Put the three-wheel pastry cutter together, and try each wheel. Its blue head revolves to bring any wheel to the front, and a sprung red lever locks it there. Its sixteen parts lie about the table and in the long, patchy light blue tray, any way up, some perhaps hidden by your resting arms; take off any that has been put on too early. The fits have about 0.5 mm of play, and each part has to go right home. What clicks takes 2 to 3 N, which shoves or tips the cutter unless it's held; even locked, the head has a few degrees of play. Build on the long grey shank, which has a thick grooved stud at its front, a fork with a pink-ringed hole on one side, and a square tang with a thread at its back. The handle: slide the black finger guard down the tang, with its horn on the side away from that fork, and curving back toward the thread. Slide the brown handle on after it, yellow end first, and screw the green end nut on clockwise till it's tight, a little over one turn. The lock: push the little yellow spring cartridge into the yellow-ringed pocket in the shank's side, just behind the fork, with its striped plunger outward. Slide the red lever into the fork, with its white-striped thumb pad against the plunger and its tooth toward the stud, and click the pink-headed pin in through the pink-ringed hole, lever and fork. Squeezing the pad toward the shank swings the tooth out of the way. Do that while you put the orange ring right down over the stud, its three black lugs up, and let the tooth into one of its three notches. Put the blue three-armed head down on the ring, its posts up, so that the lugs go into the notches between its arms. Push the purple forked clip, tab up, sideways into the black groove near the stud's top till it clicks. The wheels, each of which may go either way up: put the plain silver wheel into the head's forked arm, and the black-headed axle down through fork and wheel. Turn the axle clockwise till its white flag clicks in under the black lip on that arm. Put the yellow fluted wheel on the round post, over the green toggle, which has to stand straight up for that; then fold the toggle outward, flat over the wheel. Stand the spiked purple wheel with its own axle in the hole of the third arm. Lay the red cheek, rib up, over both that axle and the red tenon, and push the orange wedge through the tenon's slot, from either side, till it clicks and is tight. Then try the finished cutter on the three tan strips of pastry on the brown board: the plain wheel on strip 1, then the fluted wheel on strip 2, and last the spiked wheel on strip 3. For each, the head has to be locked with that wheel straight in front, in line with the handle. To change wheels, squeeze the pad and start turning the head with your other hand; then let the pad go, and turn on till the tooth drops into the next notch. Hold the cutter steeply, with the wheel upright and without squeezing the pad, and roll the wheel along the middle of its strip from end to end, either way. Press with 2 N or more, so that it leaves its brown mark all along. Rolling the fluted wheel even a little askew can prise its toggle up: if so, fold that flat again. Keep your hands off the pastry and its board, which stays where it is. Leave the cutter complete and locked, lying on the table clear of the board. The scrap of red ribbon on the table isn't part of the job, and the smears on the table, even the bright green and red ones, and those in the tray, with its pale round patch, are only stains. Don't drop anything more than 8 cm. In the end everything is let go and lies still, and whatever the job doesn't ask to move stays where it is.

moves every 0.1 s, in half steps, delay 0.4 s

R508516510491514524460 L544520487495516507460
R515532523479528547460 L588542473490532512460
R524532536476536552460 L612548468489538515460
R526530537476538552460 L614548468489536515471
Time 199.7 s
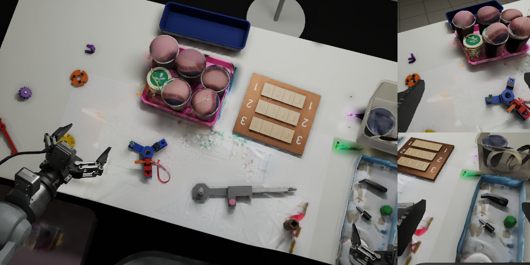C577 R597779264497561580600505500101e576692130 L438775312541558571586501449101e378684189

R526532535476540550468 L616546467491536514483
R530532537475540548480e533550560 L616544467491536516492
R527532539473542547493e588512557 L614546468490534519500
R527540529468540544500 L616544469490532519500
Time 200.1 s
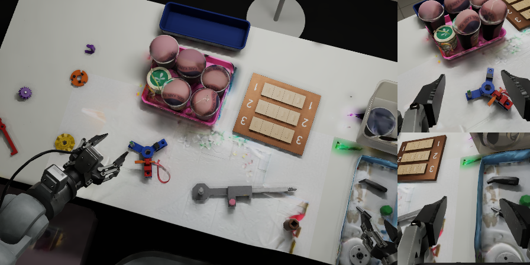C577 R599787268490572569588538473049e578700136 L456784306548568556572505431052e377688198

R518542527466542544500 L618544469490532519500
R521542530468544542500e539534576 L618546469490532521500
R522538534467546538500e533534581 L616546469488532523500
R525538531465548536500 L616548469490534519500
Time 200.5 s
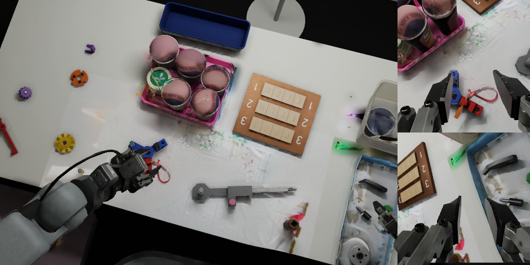C577 R604793275483580558557556440029e586709149 L477795299549578538553508415045e380700212

R515520523480526521500 L572526485493520514500
R516522525479528519500e532506555 L564530482490518522500e531398847
R515536521467542527500e532510575 L582544472485524536500e601358937
R525538530461550527500 L579570467483538555500e701332966
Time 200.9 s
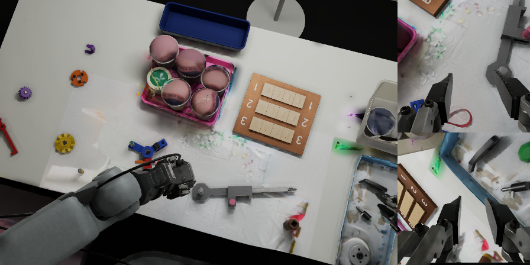C577 R608801280476587544516548414029e594714163 L499804292544588521530508405045e390713230

R524538534461552527500 L543610470484546577500e793310929
R518536537461552527500 L480612504494538579500e768312846
R522536536458552525500 L421602553508528574500e720318764
R513522524476530513500e512500575 L389582595519518561500e652346676
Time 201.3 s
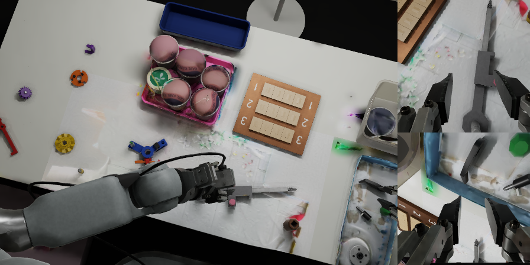C577 R612807284472590532485529406029e597718178 L525802284551586509521498402045e403712259

R504508511493510506500e511494524 L405548602521508541500e583396593
R501504496 L459514560513504514500
L494504501
L501502496
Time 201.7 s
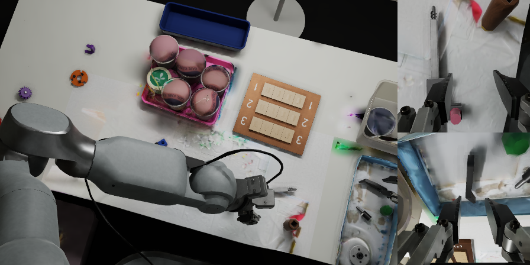C577 R615813291466592520453502412029e598722196 L528814278526596495506493400045e426699295

hold
hold
hold
hold
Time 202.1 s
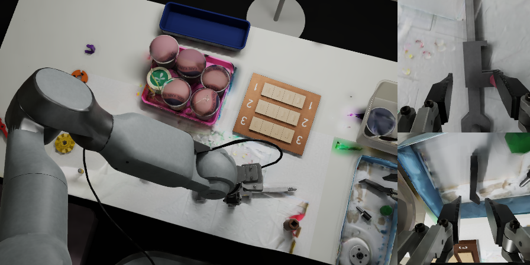C577 R615814290466592519452501412029e599722199 L522816285520598500505499400045e434690303

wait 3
R492518502502498502500 L508518498
R487532505 L514534497
R482536504501498504500 L512538498e546500507
R490520502 L504522499e544482515
R495516503 L500518508503502503500
R493516506e505498505 L500520508
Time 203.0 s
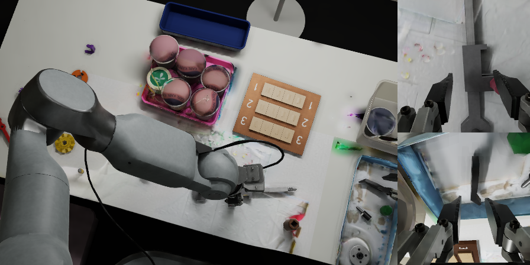C577 R613817291465591520453501412029e598722200 L525819284521598500505499400045e438690304

R491518504e503498505 L503520503
R494516501 L502518500e526492505
R495516503 L502516500e528488508
R495510503 L499510504
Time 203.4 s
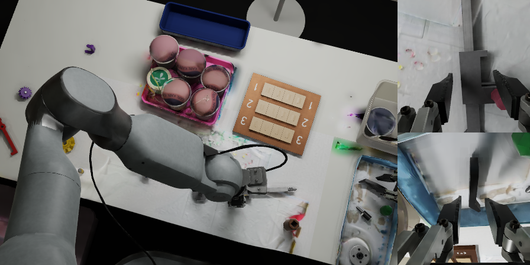C577 R612820291464591520453501412029e597723201 L526823285520598500504499400045e444689304

R497508503 L497510507
R499506504 L501510504
R497508503 L500508502
R497506503 L500508500e513494503
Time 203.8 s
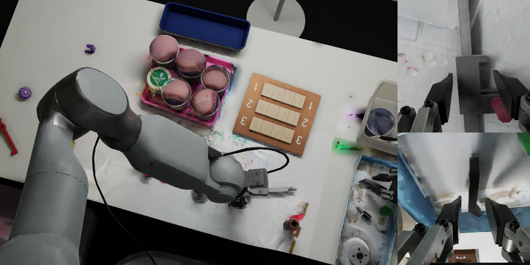C577 R611823291464591519453500412029e597723202 L526826284520598500504499400045e448689305

R497504503 L500504500e511492504
R497502503
L497500505
hold
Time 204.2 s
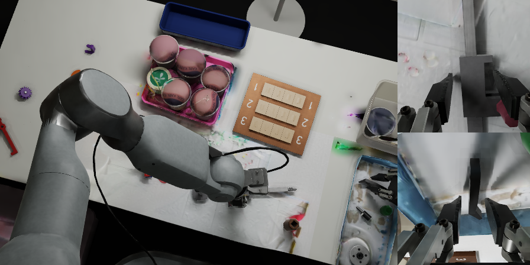C577 R611824292464591519453500412029e597723203 L527827284520598500505499400045e449690305

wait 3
R500500500502498500471 L500500500498500500460
R500500500500498500471 L500500500498500500460
R502500500500500500482 L500500502500500500466
R502500500500500500494 L500500498500500500477
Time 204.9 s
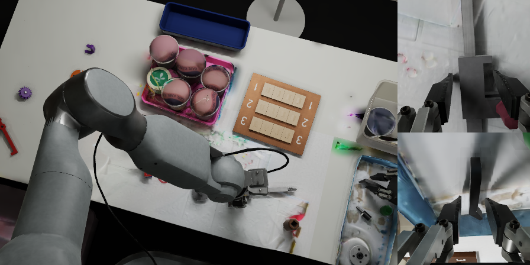C577 R611824292464591520453501412029e597723203 L527828285520598500504499400045e450689305

R502500500500500500494 L500500498500500500477
R502500500500500500494 L500500498500500500477
hold
hold
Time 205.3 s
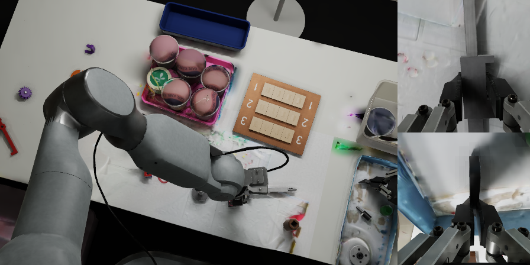C577 R610824292464591520454501411008e597723202 L527828285520598500504499400024e448688305

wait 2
R502462500 L500468498497500497490
R502424500 L498436498497498495490
R493416508511492496494 L493428497485486479490
R480428510521484492494 L487436488474478465490
R456454505535470482494 L467452487465472462490
R443466510548460476494 L470452484461470461490
R431478502550454473494 L470454486457470462490
R431478502547454472494 L467456487453472463490
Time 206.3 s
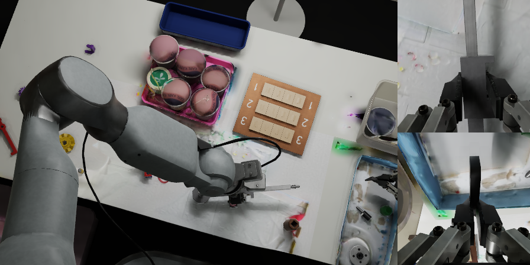C577 R609810293466591526461512409008e598721191 L524815283537592490514484402024e433683305

R431478502544454468494 L465456491452474465490
R427480503542452469494 L462458496450476468490e434522451
R425480504540452469494 L466460495448480468490e454532455
R427480503540452467494e527462464 L467462497447480470490
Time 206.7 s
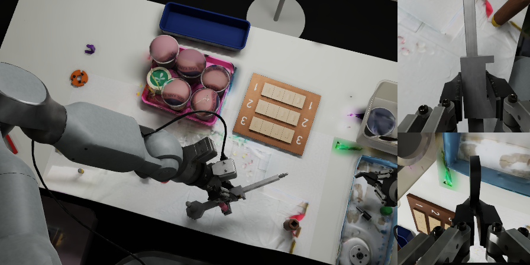C577 R600805296473585546492545411008e596719177 L520806279561575474522452415024e414682300

R425480502538450465494e536460476 L466464495447486470490
R427482501535450464494 L464464493447490470490
R426480506536452466494 L464468495445494473490
R427480505538452465494 L468468493443498471490
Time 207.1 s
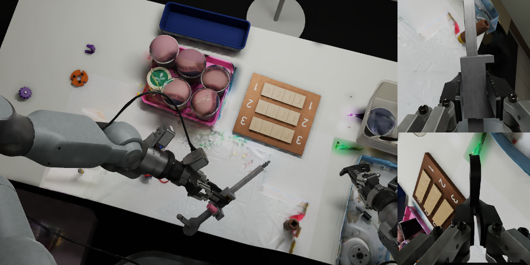C577 R587801298475574562533567434008e597714167 L514795276580545461518420443024e405687292

R429482505537450463494 L482488500468498484490
R431484504535450464494 L493508504493498497490e505522483
R435480510538452465494 L499500506e494508489
R435480512540452467494 L503498503
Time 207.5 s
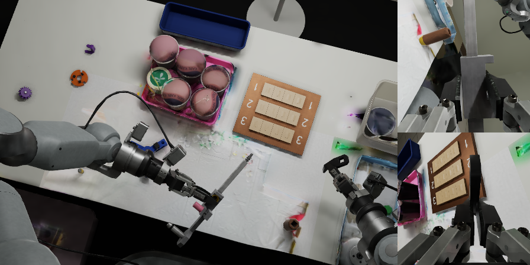C577 R572796299469562572573564476008e603708165 L506785273588506453498401483024e407696287

R437482509540452469494
R440482509540452469494
R441482510541452471494
R439480511543452472494
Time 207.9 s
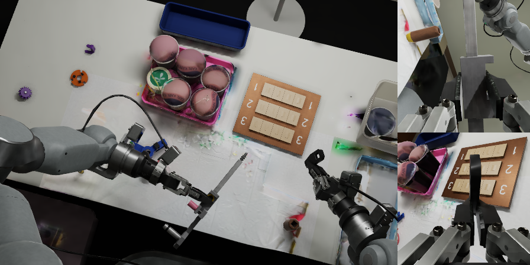C577 R560792301459552575587546516008e606707169 L506786274589505454498401485024e409700285

R441480512546452474494
R441482512546452476494
R445492518533464483494e479534543
R445502520524476489494e471536537
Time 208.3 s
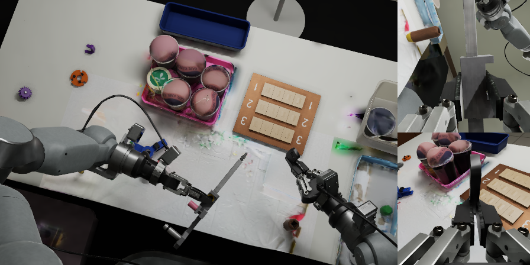C577 R548789302443540571581516556008e608710176 L506786274589505454498401485024e409701285

R441508523514490497494
R444518524
R462512514 Le494504491
R487502505 Le494504491
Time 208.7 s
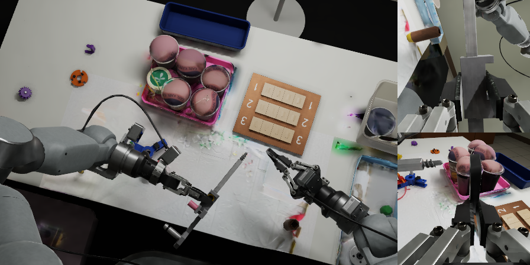C577 R536787305429531563563489577008e605715184 L506786274589505454498401485024e409701285

R503498503 L499500504
R501498504 L497502503
R501496504
R500496502
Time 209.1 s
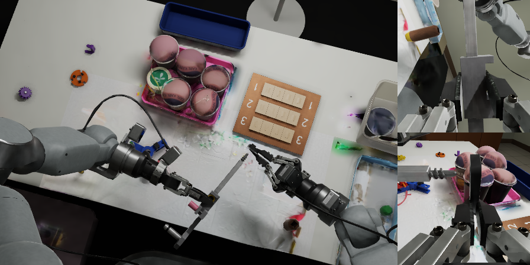C577 R529789307428530563562488577008e601719187 L506786273589505454497401485024e408701285

hold
R498496502
R498496502
R498496502
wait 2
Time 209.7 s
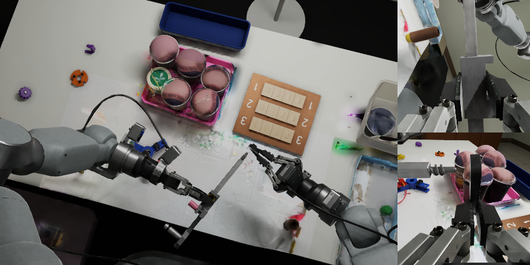C577 R529789308428530563562487577008e601719187 L506786274589505454498401485024e408701284

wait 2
R494502499
R487502499498500498494
R487502497
R488500492
R489506486
R491506488
R494504491
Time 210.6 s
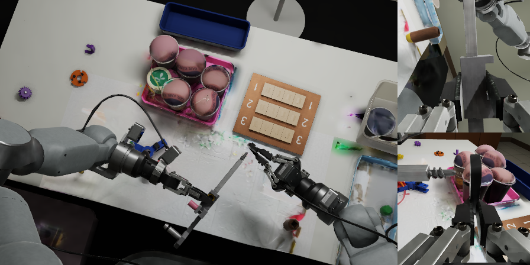C577 R528789308429531563562487577008e601719187 L506786274589505454498401485024e408701284

R497500497
R497500497
hold
hold
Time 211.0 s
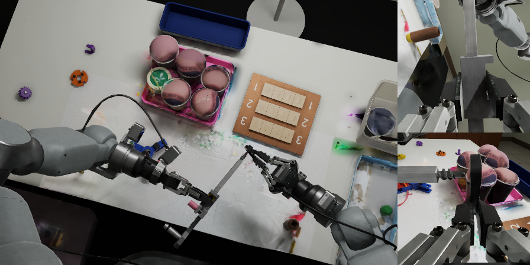C577 R527789307429531563562488577008e600719186 L506786274589505454498401485024e408701284

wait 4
R497502497499504496494
R495504495499506494494
R490500490
R490500490
R494502493
R497502497
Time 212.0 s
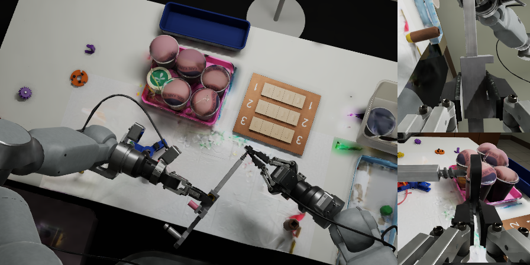C577 R526790306431533564564487576008e600719185 L506786274589505454498401485024e408701284

hold
hold
R498500498
R495500495
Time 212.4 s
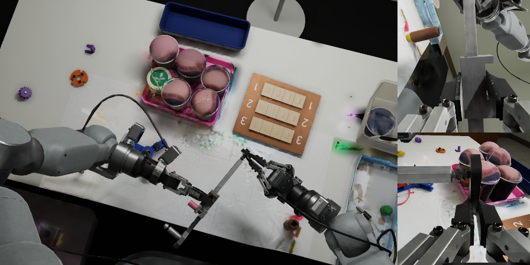C577 R525790305431534564564487576008e600718184 L506786274589505454498401485024e408701284

R492502491
R489502488
R487502488
R486504484
R489504488
R489502488
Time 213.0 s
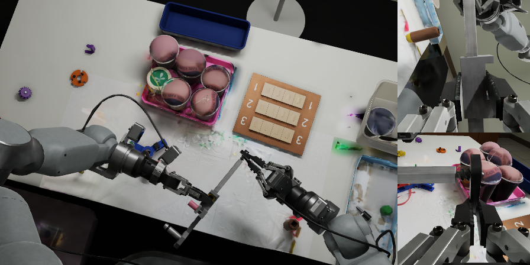C577 R524790304431534565564486575008e600718183 L506786274589505454498401485024e408701284

R489502488
R489502488
R489504488
R489504488
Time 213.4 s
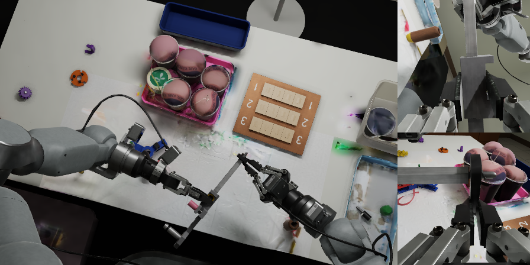C577 R522791301431534564564486576008e600718182 L506786274589505454498401485024e408701284

R489504488
R487504486
R486504484
R486504484
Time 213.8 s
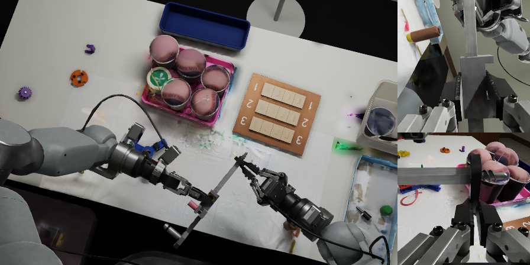C577 R521791300431534565564486575008e599718181 L506786274589505454498401485024e408701284

R489504486
R489504486
R489504486
R489504486
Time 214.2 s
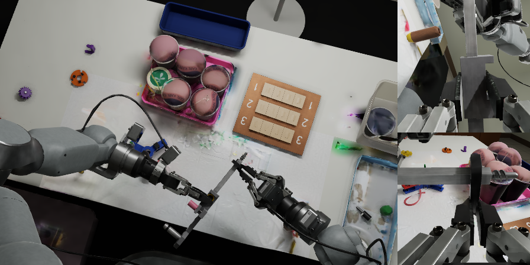C577 R519791297431534564564486575008e599718179 L506786274589505454498401485024e408701284

R489504486
R489504488
R489504486
R487506486
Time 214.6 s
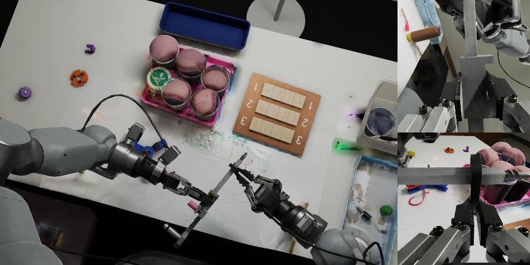C577 R517792295431533564564486575008e598718178 L506786274589505454498401485024e408701284

R486506484
R486506484
R486506483
R486506484
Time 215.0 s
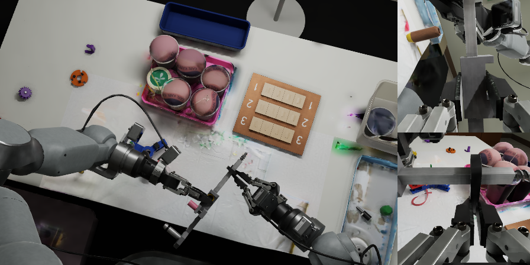C577 R516792294431533565564486575008e598718177 L506786274589505454498401485024e408701284

R486506484
R486506483
R484506481
R484506483
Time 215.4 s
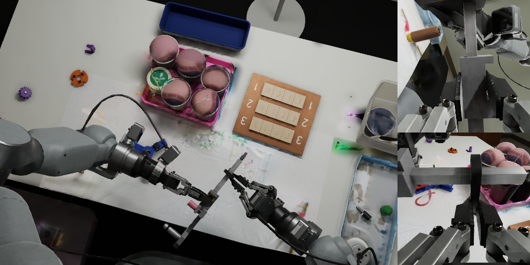C577 R514792292432533565564486575008e597718176 L506786274589505454498401485024e408701284

R486506483
R486506483
R484506481
R486506483
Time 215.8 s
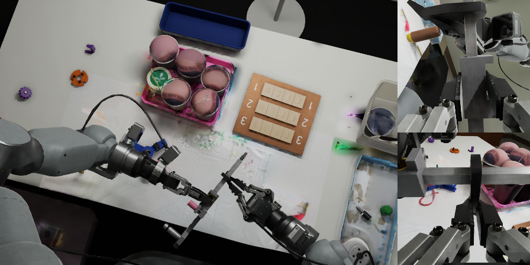C577 R513793290432533565565486575008e597718175 L506786274589505454498401485024e408701284

R486506483
R486506484
R486506484
R486506483
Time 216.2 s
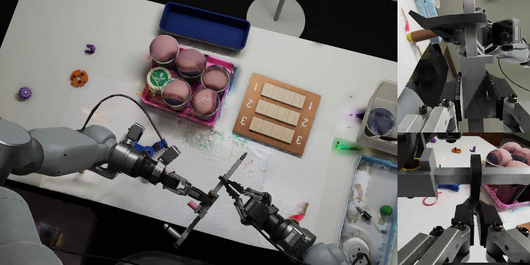C577 R511793288432533565564486575008e596718174 L506786274589505454498401485024e408701284

R484508481
R484508481
R484508483
R500500500500500500494
